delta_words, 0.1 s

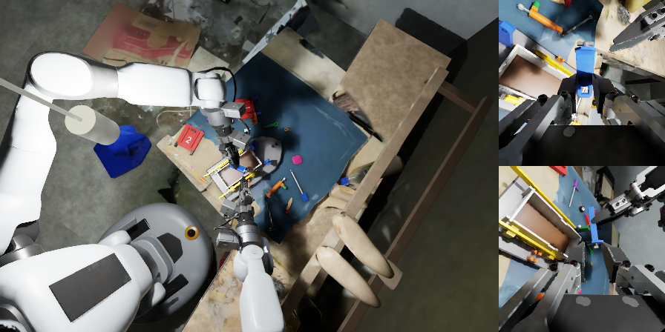R -21 895 66, -8 56 83, 26 -79 56, 24. L -43 916 125, 23 71 -67, -41 -55 -72, 20. Camera 1087, 0 99 13, 100 0 0

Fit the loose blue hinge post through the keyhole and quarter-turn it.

R left 1 away 6 ccw 3 tipright 3 close 1 L right 1 up 1 tipaway 0 close 20
